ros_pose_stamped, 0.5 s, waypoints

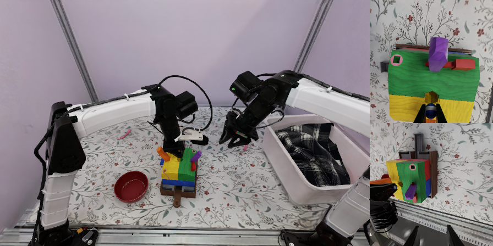R 231 -118 226, 2 45 -89, -9 -89 -45, 33. L 241 39 156, -1 -20 -98, -100 -1 1, 13. Camera -172 9 649, 77 2 -64, 2 -100 -1
right_pose: {position: {x: 0.2313, y: -0.1180, z: 0.2260}, orientation: {x: -0.971, y: 0.045, z: -0.001, w: 0.233}}
right_gripper: {position: 0.0335}
left_pose: {position: {x: 0.2409, y: 0.0386, z: 0.1557}, orientation: {x: 0.706, y: -0.701, z: 0.068, w: 0.076}}
left_gripper: {position: 0.0133}

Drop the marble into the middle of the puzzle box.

right_pose: {position: {x: 0.2312, y: -0.1180, z: 0.2263}, orientation: {x: -0.971, y: 0.046, z: -0.001, w: 0.236}}
right_gripper: {position: 0.0345}
left_pose: {position: {x: 0.2409, y: 0.0397, z: 0.1447}, orientation: {x: 0.705, y: -0.703, z: 0.055, w: 0.072}}
left_gripper: {position: 0.0000}
